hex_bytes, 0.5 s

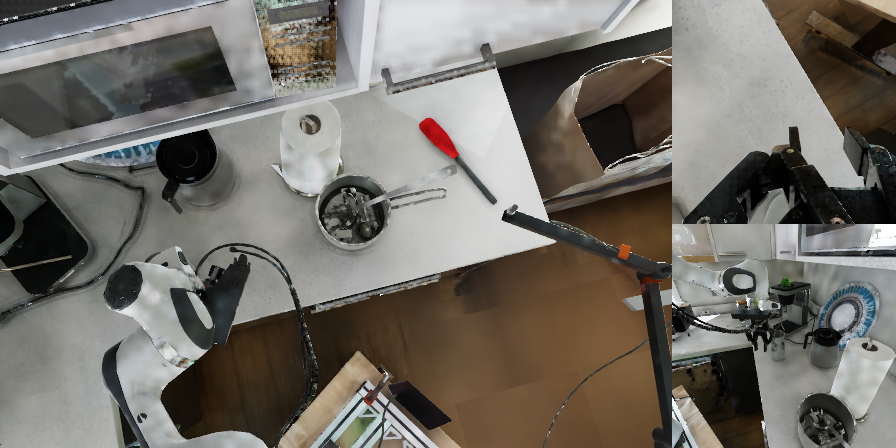R -228 1124 55, 25 97 -2, -30 6 -95, 41. Camera 1294, 0 98 20, 100 0 0

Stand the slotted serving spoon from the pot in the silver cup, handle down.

98B5D48BF8A98CF6FC96F
